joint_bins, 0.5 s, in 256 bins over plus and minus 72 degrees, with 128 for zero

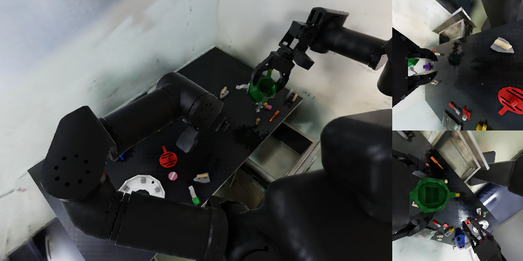R joints 75 -157 -65 -49 -39 -61 76, 495 -52 162, -21 45 -87, 23 88 41, 84. L joints 42 117 56 -129 -66 -50 -9, 397 140 140, 35 -43 -83, 80 59 3, 29. Camera -29 326 767, 54 -12 -83, -21 -98 1

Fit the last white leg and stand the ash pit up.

128 128 128 128 128 128 128 115 124 118 119 134 160 118 111 80
